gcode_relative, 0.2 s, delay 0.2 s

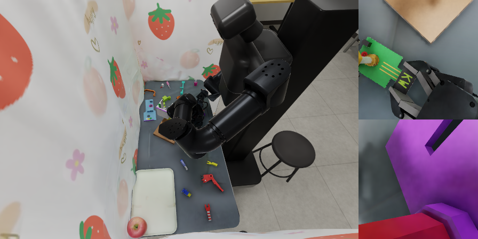R 169 19 21, 24 65 -72, -94 35 0, 38. L 192 80 99, 0 0 -100, -98 -17 0, 28. Camera 323 575 956, -5 -56 -83, -100 10 0

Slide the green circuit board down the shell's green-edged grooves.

T1 G91 G1 X0.0 Y0.0 Z0.0 A0.0 B0.0 C0.0 S0.0
T2 G91 G1 X0.5 Y-0.1 Z-3.6 A0.0 B0.0 C0.0 S0.0
